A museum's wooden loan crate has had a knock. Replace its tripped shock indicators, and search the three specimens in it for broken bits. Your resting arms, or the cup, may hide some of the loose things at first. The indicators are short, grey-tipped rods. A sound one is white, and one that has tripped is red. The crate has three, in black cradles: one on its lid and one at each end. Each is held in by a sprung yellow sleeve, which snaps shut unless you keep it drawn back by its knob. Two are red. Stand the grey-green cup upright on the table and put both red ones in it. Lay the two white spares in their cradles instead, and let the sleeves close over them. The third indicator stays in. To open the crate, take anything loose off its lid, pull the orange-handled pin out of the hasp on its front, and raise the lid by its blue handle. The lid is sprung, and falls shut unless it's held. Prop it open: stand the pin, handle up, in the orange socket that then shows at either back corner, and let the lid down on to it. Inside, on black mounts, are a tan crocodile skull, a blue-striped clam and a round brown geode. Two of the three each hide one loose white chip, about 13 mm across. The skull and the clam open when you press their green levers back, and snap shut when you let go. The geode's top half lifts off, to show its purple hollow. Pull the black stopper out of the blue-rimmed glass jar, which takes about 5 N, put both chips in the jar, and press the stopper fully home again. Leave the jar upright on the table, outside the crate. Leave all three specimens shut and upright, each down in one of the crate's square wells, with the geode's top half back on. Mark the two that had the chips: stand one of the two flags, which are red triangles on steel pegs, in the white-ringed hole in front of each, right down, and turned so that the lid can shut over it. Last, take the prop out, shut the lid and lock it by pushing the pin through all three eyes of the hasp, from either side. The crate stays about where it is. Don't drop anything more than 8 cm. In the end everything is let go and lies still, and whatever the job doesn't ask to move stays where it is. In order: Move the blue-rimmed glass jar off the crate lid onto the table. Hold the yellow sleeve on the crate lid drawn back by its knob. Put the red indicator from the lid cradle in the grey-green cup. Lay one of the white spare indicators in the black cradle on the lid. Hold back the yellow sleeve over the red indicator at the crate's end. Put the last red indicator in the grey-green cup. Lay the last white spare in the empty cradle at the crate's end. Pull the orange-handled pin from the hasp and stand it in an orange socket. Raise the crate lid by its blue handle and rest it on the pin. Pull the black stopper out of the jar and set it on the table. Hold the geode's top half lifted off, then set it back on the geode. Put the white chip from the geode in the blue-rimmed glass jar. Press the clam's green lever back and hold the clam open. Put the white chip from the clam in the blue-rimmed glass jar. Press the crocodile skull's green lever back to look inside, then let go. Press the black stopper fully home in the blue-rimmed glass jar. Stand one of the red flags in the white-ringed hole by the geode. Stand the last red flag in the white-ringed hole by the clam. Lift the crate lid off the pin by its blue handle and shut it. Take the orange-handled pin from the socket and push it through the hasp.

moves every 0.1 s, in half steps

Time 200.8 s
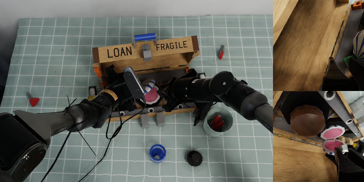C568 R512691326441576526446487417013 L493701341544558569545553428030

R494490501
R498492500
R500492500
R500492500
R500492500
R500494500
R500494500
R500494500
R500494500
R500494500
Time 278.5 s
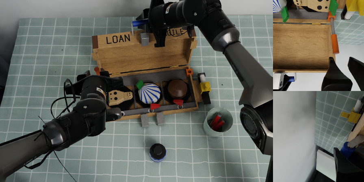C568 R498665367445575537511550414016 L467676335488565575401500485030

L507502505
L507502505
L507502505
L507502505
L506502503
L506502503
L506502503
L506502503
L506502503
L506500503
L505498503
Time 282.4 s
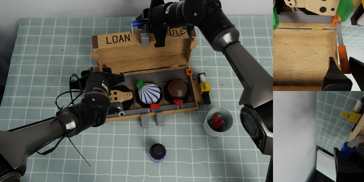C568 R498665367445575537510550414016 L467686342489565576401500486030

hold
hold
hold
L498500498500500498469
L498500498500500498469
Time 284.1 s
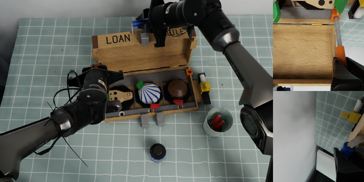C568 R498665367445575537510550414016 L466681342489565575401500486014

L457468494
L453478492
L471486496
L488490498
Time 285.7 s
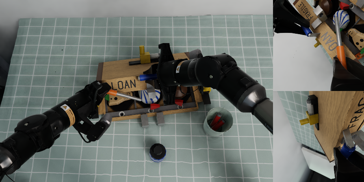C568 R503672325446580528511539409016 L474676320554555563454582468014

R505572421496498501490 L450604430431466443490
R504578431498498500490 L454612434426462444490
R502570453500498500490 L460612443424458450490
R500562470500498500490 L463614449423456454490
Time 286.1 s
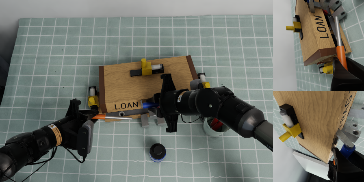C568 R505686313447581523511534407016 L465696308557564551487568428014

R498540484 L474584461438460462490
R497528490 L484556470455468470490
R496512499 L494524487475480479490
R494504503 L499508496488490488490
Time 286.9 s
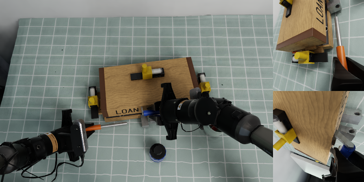C568 R505691310447581523511534407016 L461706303558568545510549413014

R497494505 L504498499
R497494505 L506498499
R497494505 L506498499
R497494505 L504498499
R497494505 L504498499
R497494505 L506498499
R497494505 L506498499
R497494505 L506498499
R497496505 L504498499
R497496505 L504498499
R497496505 L506498499
R498504502500498500490 L525518503501504490490
R498512498 L543538506501508482490
R497522494 L548528511504506483490
R499530492498500498490 L545510516505502489490
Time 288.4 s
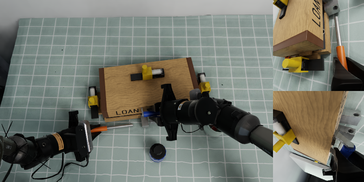C568 R505692309446581522512533406016 L466711304563565542510547412014

R499532492 L530498514503498495490
R499532492 L518496512
R497528494 L511494507
R497522496 L508496501502502498490
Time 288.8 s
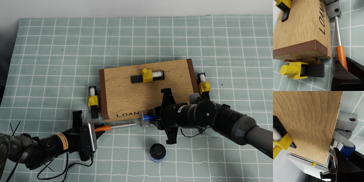C568 R505696308446582521512532406016 L469711304563564543511548413014

R498514498 L508496499
R498508498 L506496501
R498504500 L506496501
R496504501 L506496501
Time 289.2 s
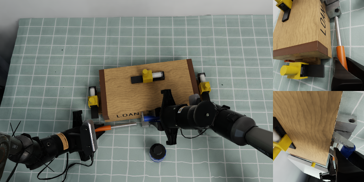C568 R505697308446582521512532406016 L469711304563564543511548413014

R496504501500500500515 L506496501
R496504501500500500515 L506496501
R498504500500500500511 L506496501
R505512491 L506496501
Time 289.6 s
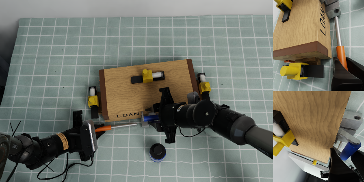C568 R504696309445580523513535407030 L469711304563564543511548413014

R505514491496502499500 L504496501
R505514491494504499500 L504498501
R505514493494504497500 L504498501
R507514493494504497500 L504498501
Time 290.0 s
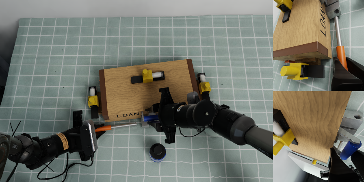C568 R504696309445580523513535407030 L469711304564564543511548413014

R515498490495504497500 L504498501
R520480487 L504498501
R528464484 L504498501
R532456481 L504498501
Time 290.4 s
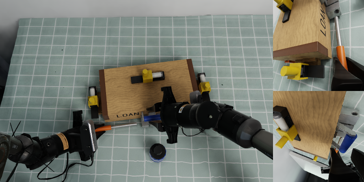C568 R505690308445580524512537408030 L469711304564564543511548413014

R532466481494502499500 L504498501
R529482478492502497500 L504498501
R521500479489502495500 L504498501
R516510482489502495500
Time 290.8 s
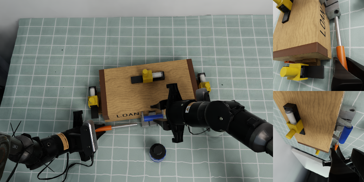C568 R508684307444579525512537408030 L469711304564564543511548413014

R514518486491502495500
R512522486491502495500
R512520486491502495500
R512520486491502495500
R512520486491502495500
R512520486491502495500
R512520486491502495500
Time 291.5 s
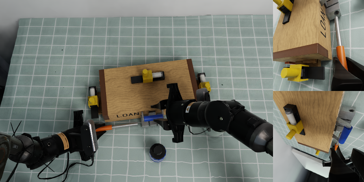C568 R508685307445580525512537408030 L469711304564563543511548413014

R512520486491500495500
R509516489494500497500
R505510493
R503508495
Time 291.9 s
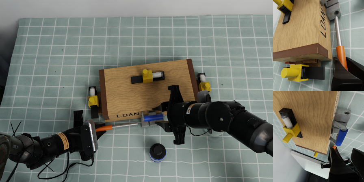C568 R509686306446581523511534407030 L469711304564563543511548413014

R504506497
R504506497
R503506495
R501506496
R501506496
R501506496
R501506496
R501506496
R501506496
R502504498
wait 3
L506498501502502500490
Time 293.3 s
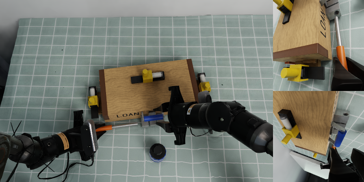C568 R510687306446581522512534407030 L470711304564563543511548413014

L512496502504502497490
L515498504
L511498505
L505498505
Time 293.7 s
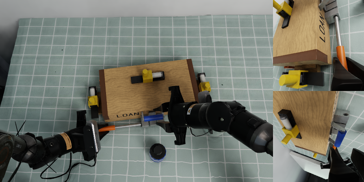C568 R510687306446581522512534407030 L472710304566562542510549413014

L501500504
L496502503
L494504501498498502490
L494504501
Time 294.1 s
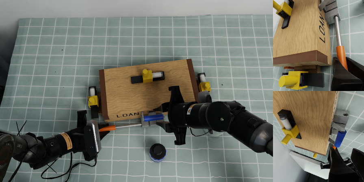C568 R510687306446581522512533407030 L472710304566562543510549413014

L494504503
L494504503
L494504501
L494504501
L494504501
L494504501
L494504501
L494504501
L494504501
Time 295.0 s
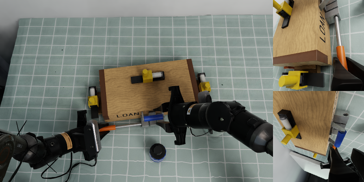C568 R510687306446581522512533407030 L472711304566562543511548413014

L496502501
hold
L502500502
L506500501
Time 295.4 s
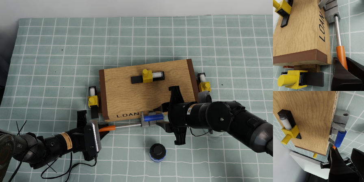C568 R510687306446581522512533407030 L472711304565563542510548413014

L508500503
L510500503
L511500505
L510500503
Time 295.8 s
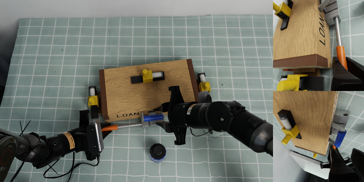C568 R510687306446581522512533407030 L474711304565563542510548413014

L508500503
L506500501
hold
hold
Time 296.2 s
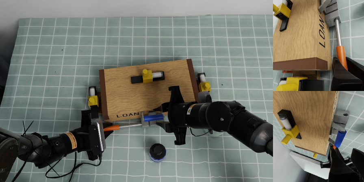C568 R510687306446581522512533407030 L475711304565563542510548413014

hold
hold
hold
hold
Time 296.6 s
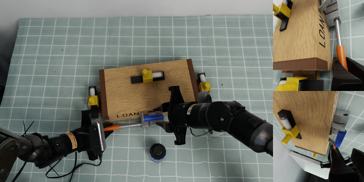C568 R510687306446581522512533407030 L475711304565563542510548413014

hold
hold
L508500503
L517500504
L523500505
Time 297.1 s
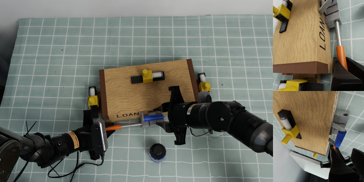C568 R510687306446581522512533407030 L477711305565563543510548413014

L527500504
L523500503
L516502502
L508502501
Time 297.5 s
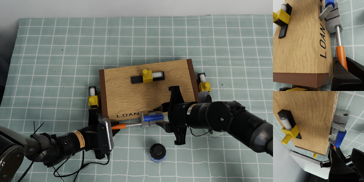C568 R510687306446581522512533407030 L480710305565563543510549413014

L504502501
hold
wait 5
L508504501
L514506500498500500490
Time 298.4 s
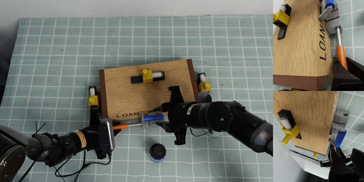C568 R510687306446581522512533407030 L481711305565563543510548413014

L522506501
L527504502
L529504502
L527504502
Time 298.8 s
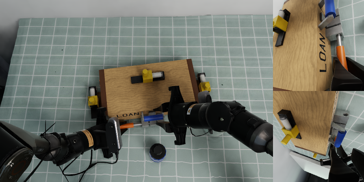C568 R510687306446581522512533407030 L486711306565563542510548413014

L527504502
L527504502
L520504501
L514504502
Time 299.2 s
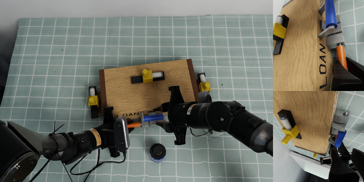C568 R510687306446581522512533407030 L491711307565563542510548413014

L506506501
L500506500
L498502500
L496498501500500500490
hold
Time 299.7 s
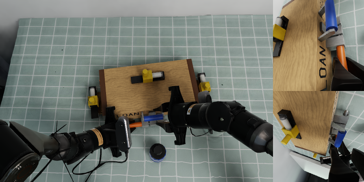C568 R510687306446581522512533407030 L492711307565563542510548413014

hold
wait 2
R508470485 L498500500500500502514
R518438471498498500500 L498500500500500502512
R528426466 L498500500500500500509
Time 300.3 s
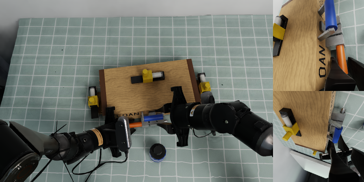C568 R511682303446581521512532406030 L492711307565563542510548413025

R530428468502500500500
R522454483 L485486492500500502500
R512472496 L471472484
R504484501 L464456473
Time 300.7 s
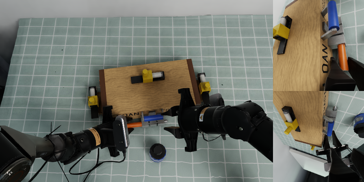C568 R514676299446582520512531406030 L490708306565563543511548413025

R503486504 L463450463496502503500
R501486504 L462436457496504503500
R501486504 L459426451496504503500
R501488506 L460440461499500504500
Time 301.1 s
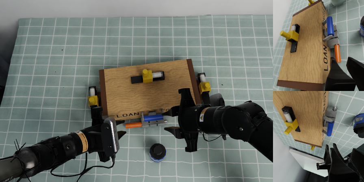C568 R514676299446582520512531406030 L485695300566562541510548413025

R501488504 L460458473501496506500
R501486504 L470482486501494506500
R501486504 L481496493501496504500
R499488504 L497500494
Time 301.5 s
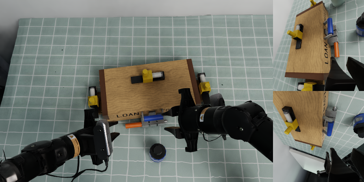C568 R514676299446582520512531406030 L481691299564563543511549413025

R499488506 L507496495500502498500
R501488506 L508496497
R501488506 L506494497
R499488504 L506494497
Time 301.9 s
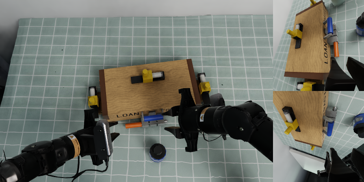C568 R514676299446582520512531406030 L481691299564564543511548413025

R499488504 L506494497
R499488504 L506494497
R501488506 L506494497
R501488506 L506494497
R499488504 L506494497
R499488504 L506494497
R499488504 L506494497
R499488504 L506494497
R499488506 L506494497
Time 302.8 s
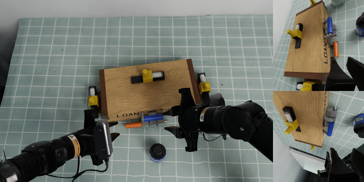C568 R514676299446582521512532406030 L481691298564564543511548413025

R501488506 L506494497
R501490504 L506494497
R500490502 L506496497
R500492502 L506496499
R500492502 L504496499
R500492502 L504496499
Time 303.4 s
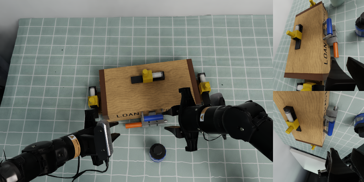C568 R514675299446582521512532406030 L482691298564563543510548413025

R500492502 L504496499
R500492502 L502496500
R498494502 L502496502
R498496502 L502496502
L502496502
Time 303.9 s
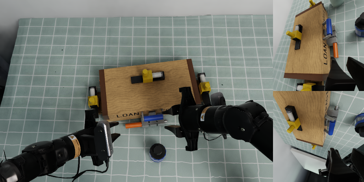C568 R514675300446581522512533406030 L482691298565563543510548413025

L502496502
hold
hold
hold
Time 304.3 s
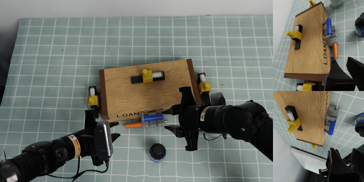C568 R514675300446581522512533406030 L482691298565563543510548413025

hold
hold
hold
hold
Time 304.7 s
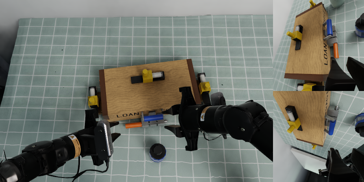C568 R514675300446581522512533406030 L482691298565563543510549413025

hold
hold
hold
hold
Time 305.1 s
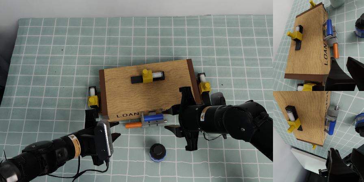C568 R514675300446581522512533406030 L482691298565563543510549413025

done
